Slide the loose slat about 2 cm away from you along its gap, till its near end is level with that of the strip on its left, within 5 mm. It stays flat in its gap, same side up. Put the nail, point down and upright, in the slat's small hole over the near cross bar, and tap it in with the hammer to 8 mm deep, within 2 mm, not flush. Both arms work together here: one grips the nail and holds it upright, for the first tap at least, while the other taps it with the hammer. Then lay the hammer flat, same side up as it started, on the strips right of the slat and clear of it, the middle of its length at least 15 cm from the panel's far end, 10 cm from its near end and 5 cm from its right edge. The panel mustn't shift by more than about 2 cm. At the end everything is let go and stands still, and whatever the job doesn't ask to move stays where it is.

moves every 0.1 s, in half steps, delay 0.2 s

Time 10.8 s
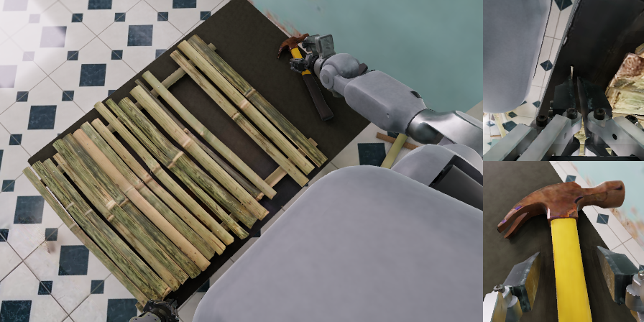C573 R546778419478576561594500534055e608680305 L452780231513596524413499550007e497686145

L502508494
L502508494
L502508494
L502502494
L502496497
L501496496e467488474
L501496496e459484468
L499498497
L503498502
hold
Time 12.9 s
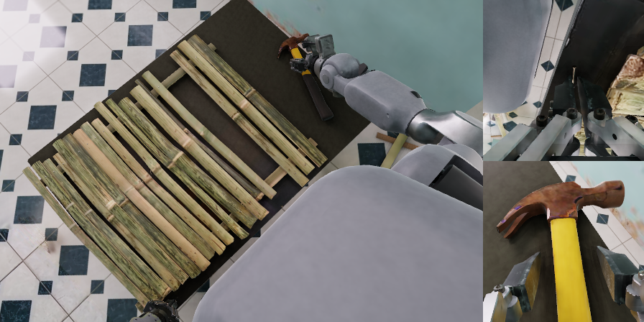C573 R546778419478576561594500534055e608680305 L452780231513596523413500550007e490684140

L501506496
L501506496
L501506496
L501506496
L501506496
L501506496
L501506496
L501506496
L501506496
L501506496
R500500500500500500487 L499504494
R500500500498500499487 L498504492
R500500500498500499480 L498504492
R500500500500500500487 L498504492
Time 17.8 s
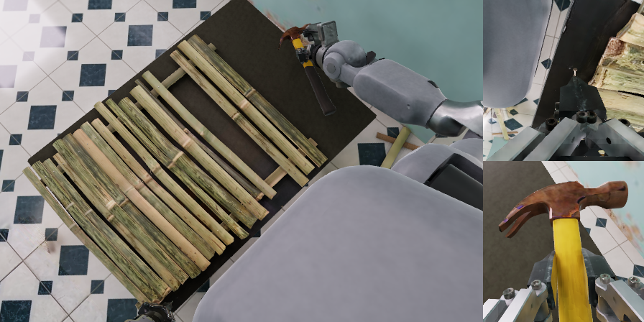C573 R544761417478577560594500534025e618670306 L451770231512597523413499550000e483680135

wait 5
R484486458493494507490 L490496522503514514500
R470470415484490513490 L480492542506530530500
R464460395478486515490 L479486553510538535500
R467458397481484514490e555422500 L484486554508538534500
R468462400480484516490e553410511 L482488553507538536500
R471472395476480515490 L484488554510538535500
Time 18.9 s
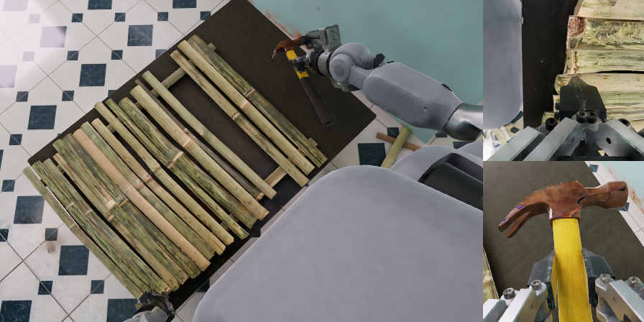C573 R536754399465580548590516539025e624664303 L446768239495596527430477568000e480679135

R471484392471480519490 L495492547508536534500
R470488396470480521490e524434514 L503494543507536536500
R470492396468478522490e516430527 L518496541508538534500
R472496398468476522490 L527500535507538533500
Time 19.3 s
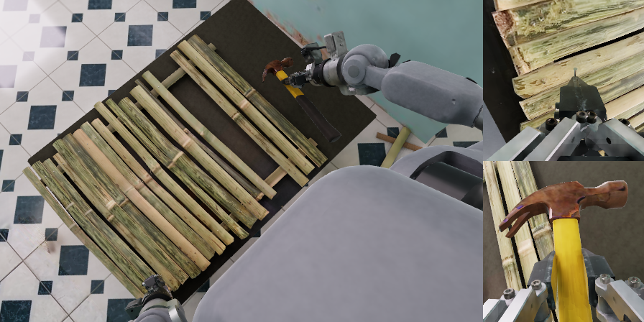C573 R528749378447581526580538546025e631651305 L443765250477590537459456580000e475679135

R476502395466478523490 L535504530504536534500
R475502397466480523490e492466538 L538506530506536535500
R472500398466480523490e484470547 L537504531506536535500
R473500399466476523490 L535506528506536535500
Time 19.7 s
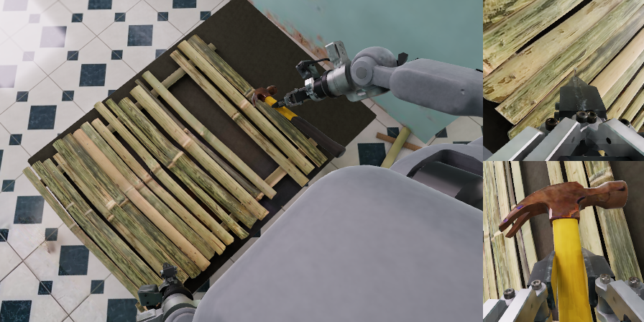C573 R520746356430572498563562547025e632644309 L448764259466579550495445583000e473678134

R472500398463478523490 L535504530506536535500
R464496402465480525490e475540517 L532508528506536535500e498504503
R461494403465480525490e470548516 L531506530506536535500e498506506
R462494401465478525490 L532508528506536535500
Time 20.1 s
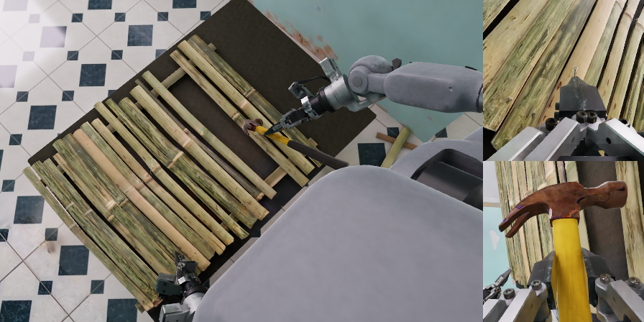C573 R513745335422555470543581539025e628647314 L455763266461566564531444577000e471679135

R461494400464480526490 L532508524506536535500
R458490400464482526490e452570507 L528508516506534535500
R458490400464480526490e443566513 L527512503504532534500
R461492400465478525490 L528512494505532532500
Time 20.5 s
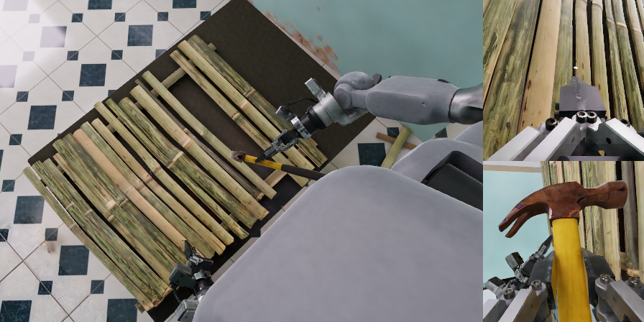C573 R505743314421531447521595523025e620659315 L461762272464552577563452561000e469680136

R460494404467482521490 L528514490505532532500
R463492411471486519490 L527514489505530532500
R472494422480490513490e461530508 L527514489505530532500
R477496430487494508490e475510512 L525514488505532532500
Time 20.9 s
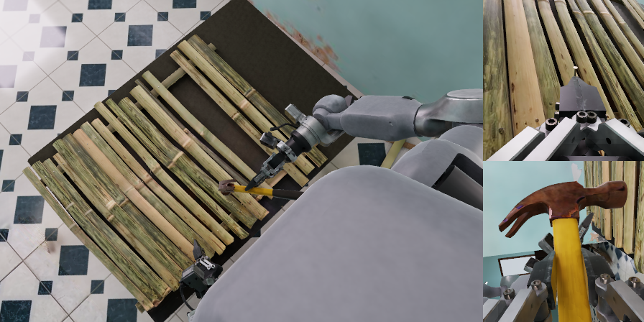C573 R499742295427506432504600505025e611670316 L468763272472540587584467542000e466679136

R486496433493496503490 L525514488505532532500e496498499
R487492432494498501490 L525512488505530532500e500498500
R486488431492500502490 L522512485505528532500
R487490432493500500490e499496504 L522512488505530532500
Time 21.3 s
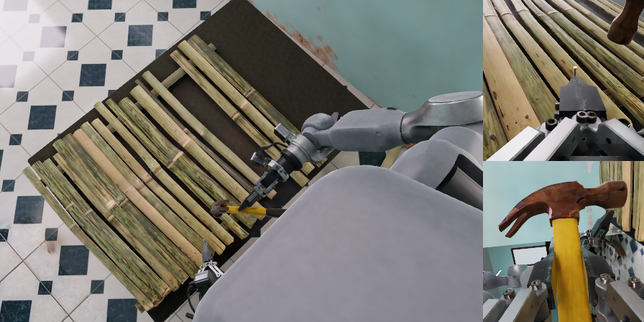C573 R495742283428502430501600503025e607673316 L475763271485530594597487520000e463679137

R493490457e497492512 L508512491502518518500
R503490478 L499508494499504504500
R501494496 L497504498
R499494497
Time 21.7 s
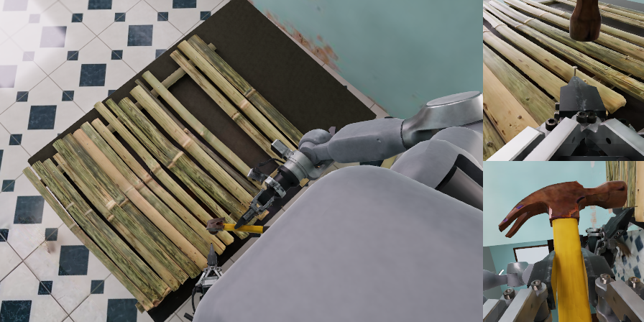C573 R493742275429502430501600501025e607673316 L478765269494526596600500507000e462679137

R498492496
R499492494
R499494494
R501492496
R501494496
R501494496
R501494496
R501494496
R501494496
R499496497
R499498497
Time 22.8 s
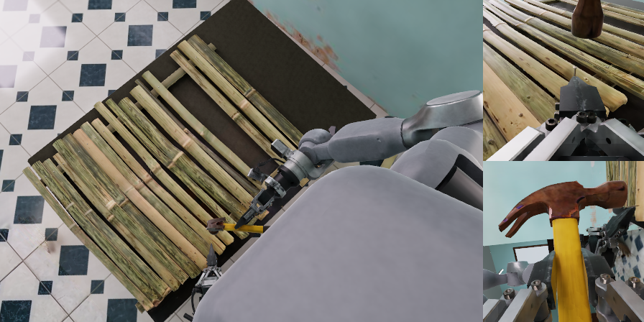C573 R493741275428501430501600501025e607673316 L477765269493527596600500507000e462679138

hold
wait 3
L507498514
L513498530
L518496538
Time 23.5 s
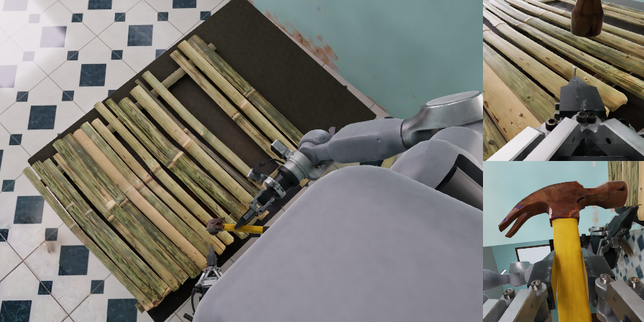C573 R493741275428500430501600500025e607673316 L477765270493527596600500507000e462680138

L518496538
L517498533
L515498529
L510500514
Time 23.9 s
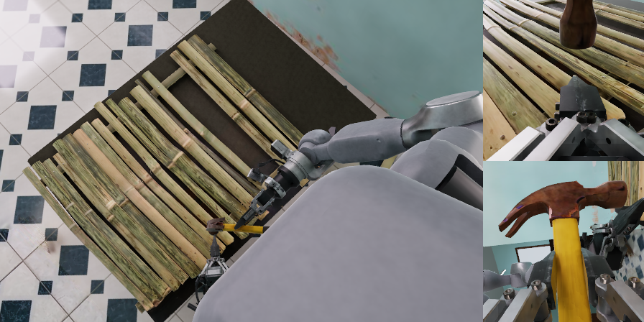C573 R493741275428500430501600500025e607673316 L480765277493527596600500507000e464683141

L506500506
L504500501
L504500501
L504500501
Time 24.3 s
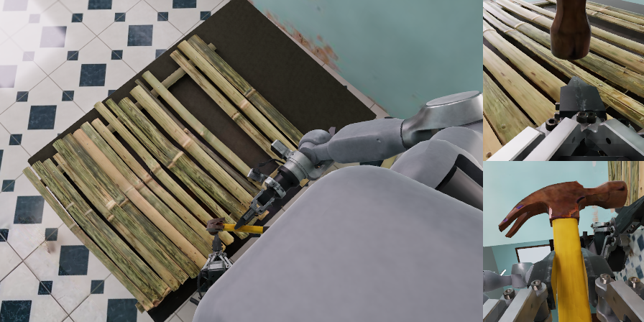C573 R493741275428500430501600500025e608671317 L481765279493527596600500507000e464683141

L504500501
L504500501
L504500501
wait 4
R525484531 L501498498491504503500
R552466563 L501496496482508505500
R565462586 L497484498477512509514
R562462584 L496482499472514510506
R554468574e511440541 L492478504469516511505
R552476570e505444539 L489476509466518511500
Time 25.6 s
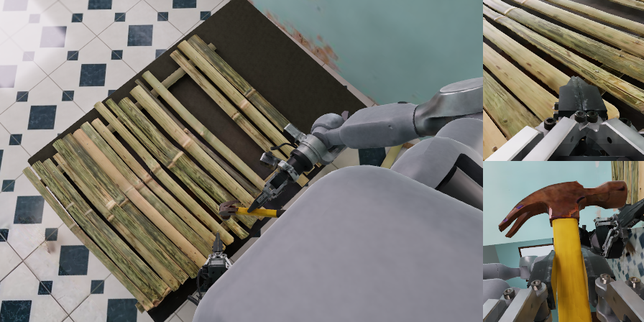C573 R504733288428499430500600498025e611663321 L482766276499545589600506498007e459680140

R547482560 L487474513465520513500
R540486553 L488472514465520513500
R522494532 L490474512465520513505
R507500514 L493478510463520512505
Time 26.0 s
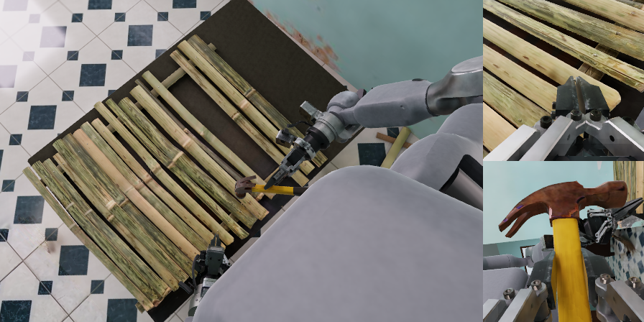C573 R513729299428499430500600498025e613655326 L480765276506569572597512481004e450679143

Re492488516 L483486503463518516505
Re490486519 L496482517483510508500
R502502504 L483500493470518516500e270408732
R502500504 L481504492462524521500e306378787
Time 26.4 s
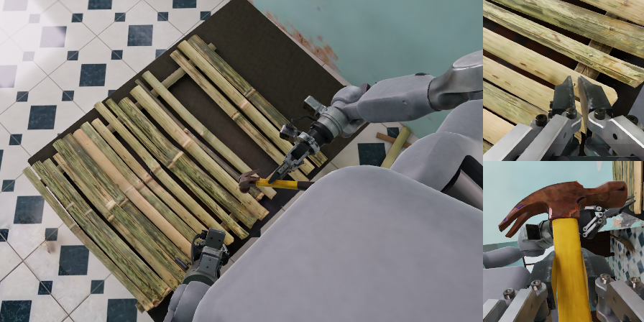C573 R514729300428499430501600498025e612653328 L482762278509582556595510470009e432678163

R499500504 L478502497459528523500e359366800
R499500504 L464508493454528527500e411350794
R499500504e491490513 L452508497455528528500e465348767
R499500504e490488515 L458504509462524525500e512358728
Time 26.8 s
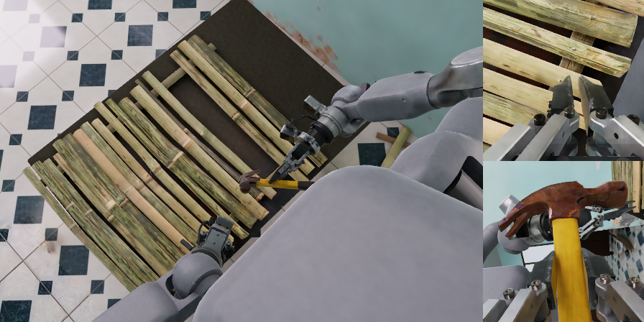C573 R514729300428500430501600499025e612652329 L485763276510594531589506455009e408661205

R502502504 L468502515467520521500
R499500504 L480504513466520518500
R499500504 L481504514466518516500e602382661
R499500504 L479502517482510512500e568424593
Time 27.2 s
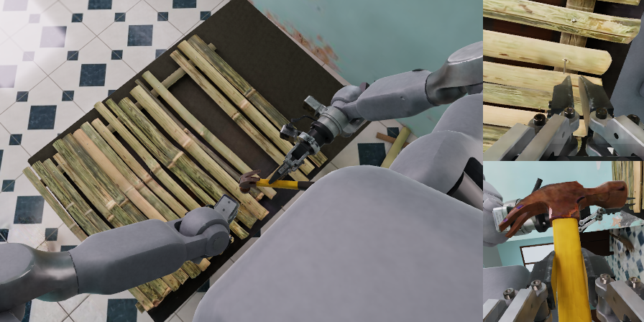C573 R514729300429500430501600498025e611652331 L482764274501600502580500439009e411638246

L474500521499502509500
L489502502
hold
hold
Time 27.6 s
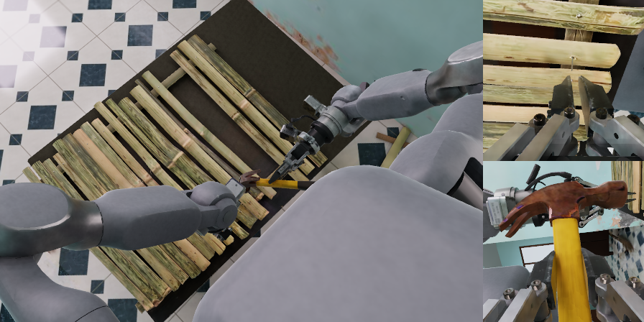C573 R514729301428500430501600499025e611651331 L480764276496600494577499436009e420628261

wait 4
L498512499504500498500
L498524499505500496500
L501530491503500495500
L503528495503500495500
L502522497
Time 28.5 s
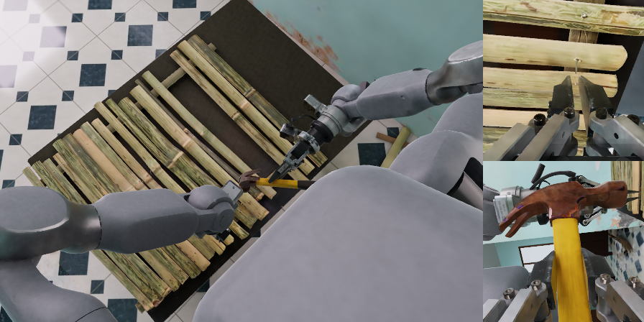C573 R514729301428500430501600499025e611651331 L479768277498600497576500436009e420629260

L502518497
L503514499
L504512501
L504508501
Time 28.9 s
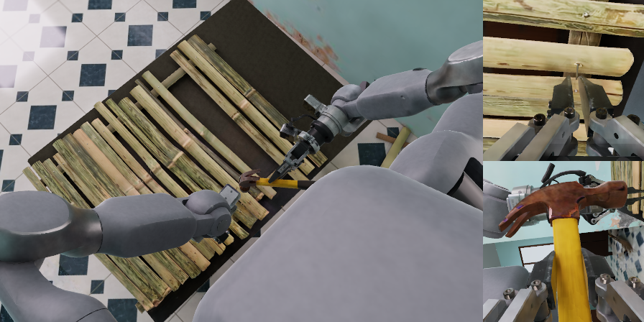C573 R514729301428500430501600499025e611651331 L479772276499600498577500436009e419632259

L506504499
L506502499
L504500501
L504500501
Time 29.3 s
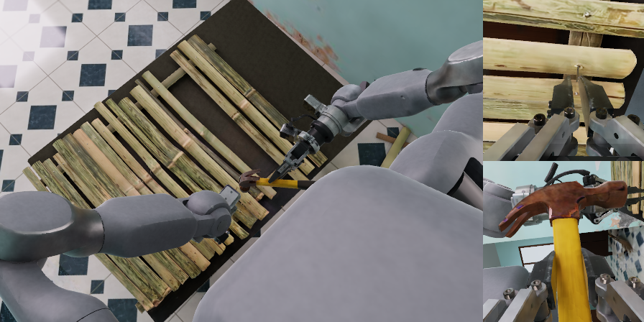C573 R514729301428500430501600499025e611651331 L479773276499600498577499436009e420633259

L504500501
L504500501
L504500501
L504500501
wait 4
L503502499
L504504498
L501504498
L498506499
L497506501
L498506499
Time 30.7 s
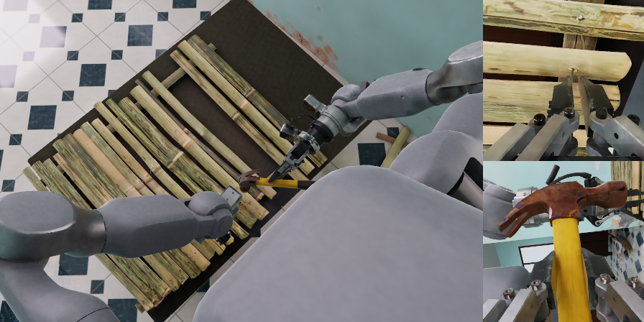C573 R514729301428500430501600499025e611651331 L480773276499600498577499436009e420633259

L496504499
L497502498
L497502498
hold
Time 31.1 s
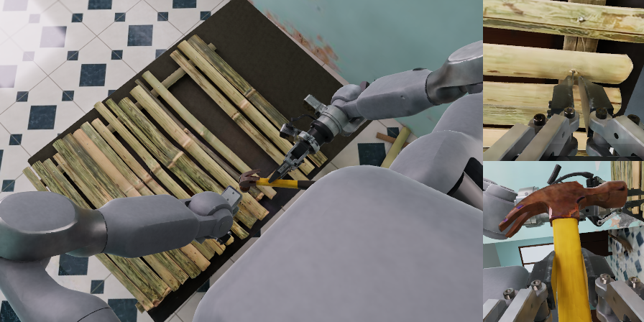C573 R514729301428500430501600499025e611651331 L480774276499600498577499436009e420634259

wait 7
L499502502
L499502502501500498491
L499500502501500498491
hold
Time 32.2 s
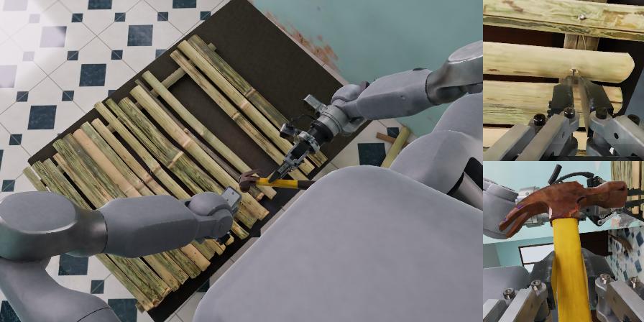C573 R514729301428500430501600499025e611651331 L480774276499600498576499436005e420634259

hold
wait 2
L499496497
L500494500
L500486500
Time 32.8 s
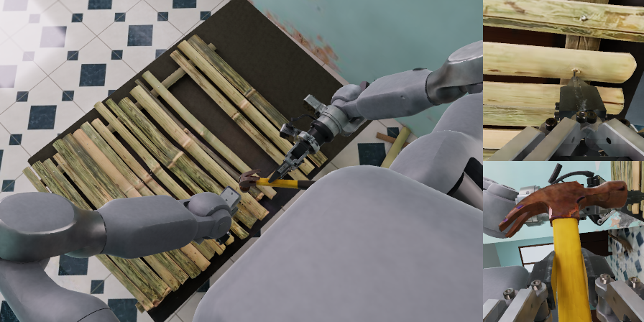C573 R514729301428500430501600499025e611651331 L480774276500600498577499436000e420634259

L500478500
L502468501
L503462502
L502460501
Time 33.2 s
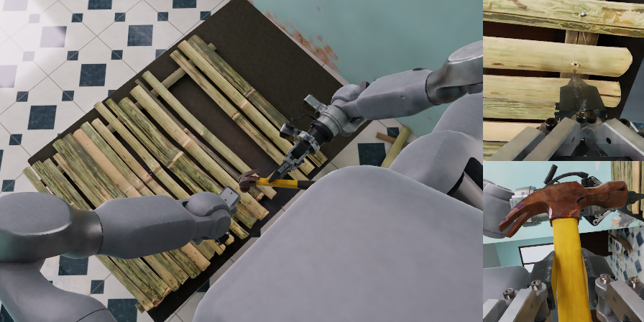C573 R514729301428500430501600499025e611651331 L480770276499600498577499436000e419631258

L498462499
L498476499
L502490501e504488505
hold
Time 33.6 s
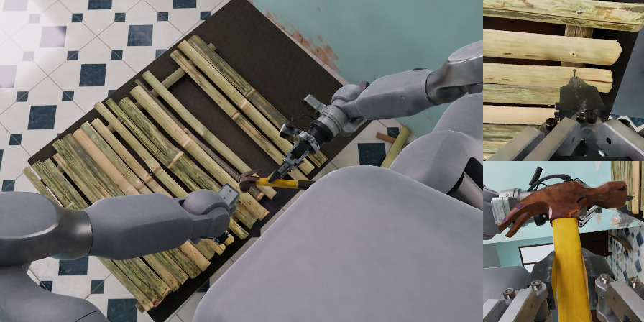C573 R514729301428500430501600499025e611651331 L479764275500600498577499436000e417627258

hold
hold
hold
hold
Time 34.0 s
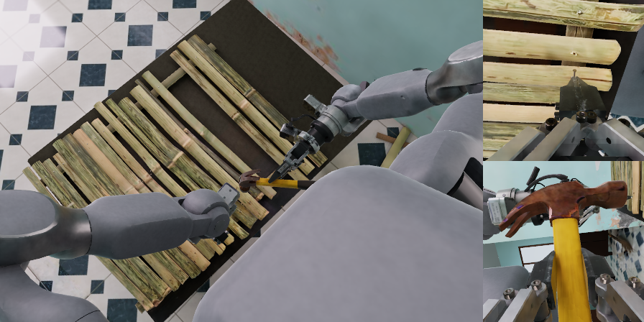C573 R514729301428500430501600499025e611651331 L479764276500600498577499436000e416626256

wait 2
L502498501517490497500
L502496504533482490500
L504498486536480485500
L507498486536482485500e442554407
L508498484536482485500e451564400
Re493492510 L512498486536478485500
